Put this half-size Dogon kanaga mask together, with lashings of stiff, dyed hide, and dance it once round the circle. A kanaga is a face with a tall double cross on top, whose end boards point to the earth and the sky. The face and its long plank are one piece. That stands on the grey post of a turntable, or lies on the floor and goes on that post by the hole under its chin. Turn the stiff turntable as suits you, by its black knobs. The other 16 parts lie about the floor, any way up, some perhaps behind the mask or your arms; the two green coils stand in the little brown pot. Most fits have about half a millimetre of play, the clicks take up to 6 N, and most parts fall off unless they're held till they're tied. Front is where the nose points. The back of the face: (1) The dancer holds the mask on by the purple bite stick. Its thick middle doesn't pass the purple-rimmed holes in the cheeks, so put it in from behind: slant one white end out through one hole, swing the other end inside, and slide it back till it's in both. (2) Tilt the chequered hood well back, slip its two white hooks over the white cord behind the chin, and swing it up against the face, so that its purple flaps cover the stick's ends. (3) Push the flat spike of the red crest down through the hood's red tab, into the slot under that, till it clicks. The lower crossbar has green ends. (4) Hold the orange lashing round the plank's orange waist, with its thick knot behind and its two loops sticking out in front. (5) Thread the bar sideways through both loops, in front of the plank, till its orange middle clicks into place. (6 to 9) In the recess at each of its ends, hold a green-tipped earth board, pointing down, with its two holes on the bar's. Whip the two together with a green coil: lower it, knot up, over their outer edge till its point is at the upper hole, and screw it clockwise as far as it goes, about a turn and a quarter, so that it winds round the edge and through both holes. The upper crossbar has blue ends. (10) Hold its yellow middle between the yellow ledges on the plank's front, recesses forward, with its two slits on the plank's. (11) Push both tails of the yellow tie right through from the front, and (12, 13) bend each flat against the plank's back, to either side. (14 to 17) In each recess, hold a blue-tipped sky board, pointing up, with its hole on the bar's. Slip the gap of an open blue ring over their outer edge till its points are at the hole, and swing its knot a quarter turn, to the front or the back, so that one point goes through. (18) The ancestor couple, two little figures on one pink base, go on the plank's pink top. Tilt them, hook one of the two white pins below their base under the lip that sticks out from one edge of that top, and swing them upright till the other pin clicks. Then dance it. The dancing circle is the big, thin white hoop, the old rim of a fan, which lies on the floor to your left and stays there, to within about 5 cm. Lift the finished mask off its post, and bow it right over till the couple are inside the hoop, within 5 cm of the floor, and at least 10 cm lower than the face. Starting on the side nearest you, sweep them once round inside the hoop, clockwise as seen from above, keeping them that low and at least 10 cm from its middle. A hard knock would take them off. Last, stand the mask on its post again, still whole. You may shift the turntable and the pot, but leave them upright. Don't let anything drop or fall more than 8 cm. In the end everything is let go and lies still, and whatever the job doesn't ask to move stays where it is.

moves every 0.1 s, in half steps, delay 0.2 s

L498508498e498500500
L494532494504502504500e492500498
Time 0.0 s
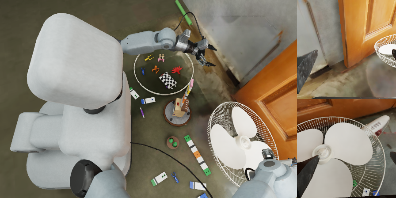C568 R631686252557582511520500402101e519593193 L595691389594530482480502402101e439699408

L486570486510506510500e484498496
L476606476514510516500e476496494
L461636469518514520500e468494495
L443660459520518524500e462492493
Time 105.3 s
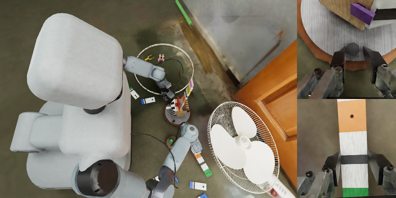C568 R580809283528595485413518454039e510709225 L546814368538582458425502434025e440704402

L473504466496498504500
L477502468494500502500
L481502472494502502500
L486502476
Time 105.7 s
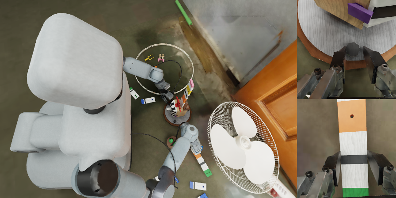C568 R580809283528595485413518454039e510709225 L544814366540583460427502432025e437704401

L486502476
L486502476
L486502478
L486502478
L486502476
L486502476
L486502478
L486502474496498504500
L483502472496494504500
L481502470496492502500
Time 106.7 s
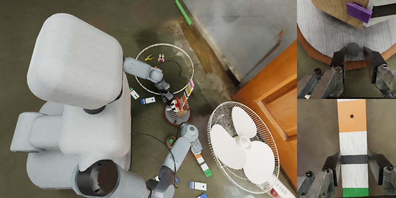C568 R580809283528595485413518454039e510709225 L544814366540583460427502432025e436704401

L481502470494494502500
L483502472494498502500
L486502476
L490502484
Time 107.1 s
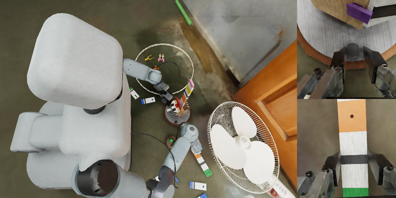C568 R580809283528595485413518454039e510709225 L543814365542583462431502428025e434705399

L494502490
L484480502
L474456514
L464440525
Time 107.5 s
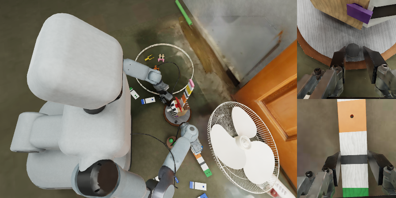C568 R580809283528595485413518454039e510709225 L542813365542582461431501428025e433704400

L464436527
L480460516
L492486502
L498496496
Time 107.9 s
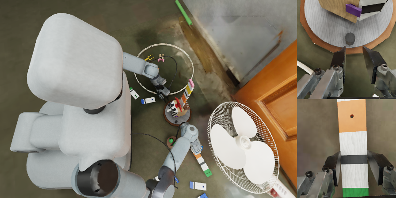C568 R580809283528595485413518454039e510709225 L536803370541582460431500428025e427697405

hold
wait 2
L496502510e500498502
L491514540498498502500e502496506
L484526584496494504500e506492512
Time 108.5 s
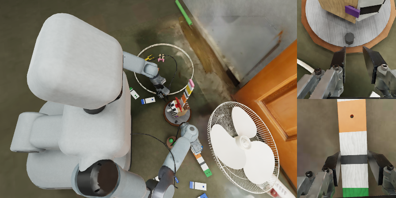C568 R580809283528595485413518454039e510709225 L536802369541582460430500428025e427695406

L476532628494490504500e508488518
L469528661494486502500e512484520
L461518685496484502500e512482524
L454504697498484498500e514482524
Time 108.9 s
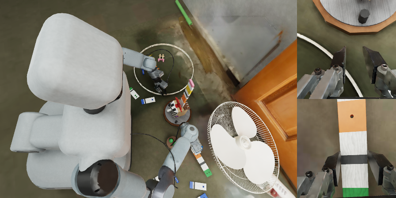C568 R580809283528595485413518454039e510709225 L532806386541580457433495426025e428694408

L452488701498482494500e516482524
L443478691500482494500e516482522
L443470671504482492500e512482520
L449468641504486492500e510484516
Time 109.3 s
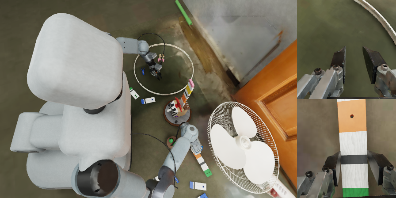C568 R580809283528595485413518454039e510709225 L524804423548577458440494420025e430690413

L454474605504490494500e510488512
L471484567504492496500e506494508
L489492528e502498504
L496498508
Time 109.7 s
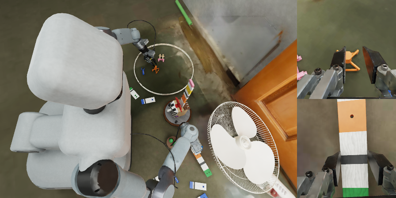C568 R580809283528595485413518454039e510709225 L515798448556575464447499415025e432687416

hold
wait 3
L502506498500500500507
L506510496500500500507
L508512496498500500505
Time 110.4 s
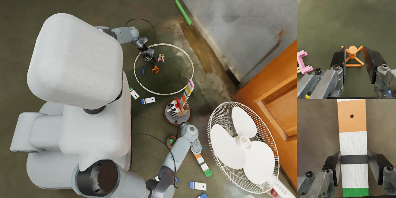C568 R580809283528595485413518454039e510709225 L514797450557575465448500415025e433687416

L508512496
L508514496
L508514494
L510514496
